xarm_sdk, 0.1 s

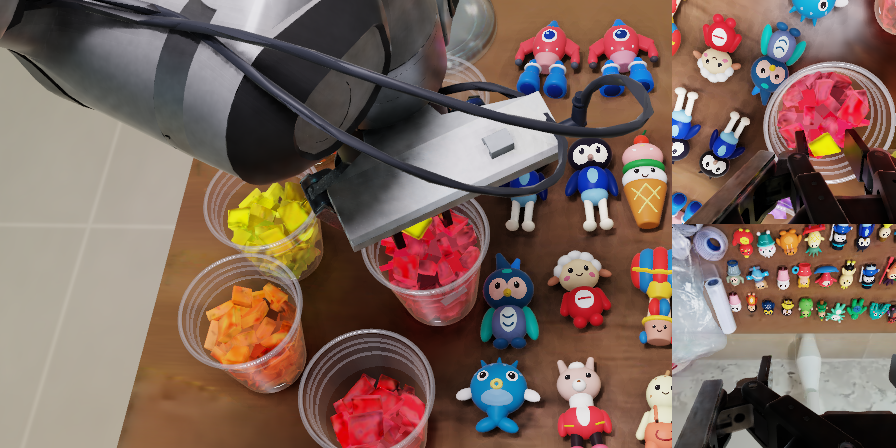R 346 -365 401, 48 -2 -88, 0 100 -2, 88. L 415 126 91, 0 0 -100, -51 86 0, 34. Camera 9 -16 754, 50 25 -83, 14 -97 -21
right.set_servo_cartesian([345.7, -365.2, 400.9, -178.8, 28.8, -179.4])
right.set_gripper_position(847)
left.set_servo_cartesian([414.5, 126.0, 91.0, -179.7, 0.1, -149.3])
left.set_gripper_position(325)

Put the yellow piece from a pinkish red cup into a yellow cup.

right.set_gripper_position(849)
left.set_servo_cartesian([414.8, 127.8, 88.3, -179.8, 0.1, -149.3])
left.set_gripper_position(332)
